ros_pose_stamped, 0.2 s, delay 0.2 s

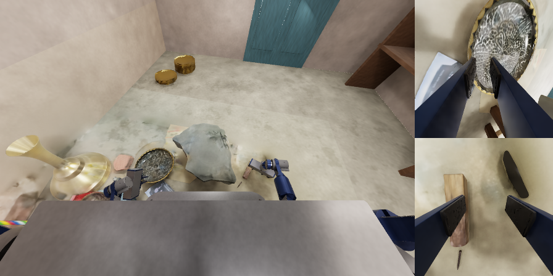R 501 -370 59, 28 -18 -94, -54 -84 0, 62. L 422 400 104, 48 -3 -88, 87 -9 48, 21. Base. Camera 120 -1 973, 59 -1 -81, 0 -100 1
right_pose: {position: {x: 0.5007, y: -0.3703, z: 0.0591}, orientation: {x: 0.945, y: -0.278, z: 0.164, w: 0.048}}
right_gripper: {position: 0.0616}
left_pose: {position: {x: 0.4225, y: 0.3995, z: 0.1042}, orientation: {x: 0.718, y: 0.650, z: 0.173, w: 0.179}}
left_gripper: {position: 0.0206}
base: {forward: 0.0000, left: 0.0000, turn_left: 0.000}

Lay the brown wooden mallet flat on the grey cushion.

right_pose: {position: {x: 0.5066, y: -0.3494, z: 0.0645}, orientation: {x: 0.947, y: -0.272, z: 0.164, w: 0.046}}
right_gripper: {position: 0.0638}
left_pose: {position: {x: 0.4224, y: 0.3996, z: 0.1041}, orientation: {x: 0.719, y: 0.650, z: 0.173, w: 0.178}}
left_gripper: {position: 0.0197}
